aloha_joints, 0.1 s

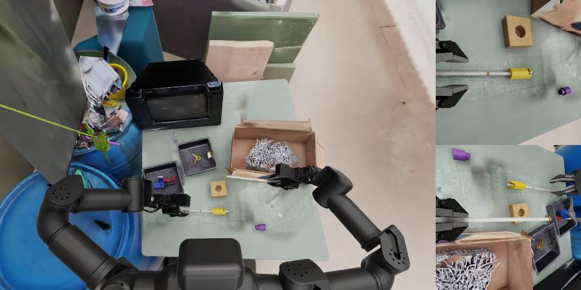R joints -39 -76 53 -112 -29 20 55, 398 -251 155, 7 59 -80, 100 -7 4, 8. L joints 76 126 35 -124 52 15 -10, 290 114 61, 0 -54 -84, -100 2 -1, 35. Camera 76 -7 1314, 38 -1 -92, 2 -100 2
[1.324, 2.207, 0.614, -2.164, 0.915, 0.262, -0.180, 0.33, -0.686, -1.322, 0.919, -1.949, -0.514, 0.350, 0.960, 0.07]

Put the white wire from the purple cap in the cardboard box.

[1.324, 2.207, 0.614, -2.164, 0.915, 0.262, -0.180, 0.34, -0.697, -1.267, 0.857, -1.837, -0.492, 0.338, 1.030, 0.00]
